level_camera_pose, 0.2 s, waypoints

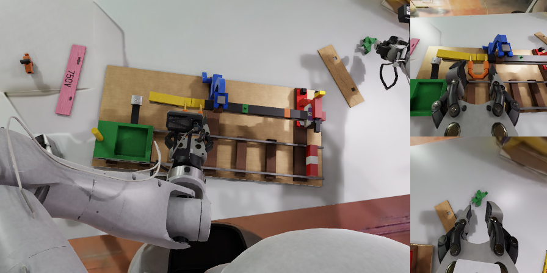R 618 792 481, 0 71 70, 100 2 -1, 31. L 71 745 220, 10 42 90, 99 -7 -7, 48. Camera 868, 13 96 24, 99 -14 0
R655698370500571570600502499031 L518686305510542590599493493048

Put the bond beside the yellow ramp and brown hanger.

R654700372500571570600501499032 L517694304507540591600498493004
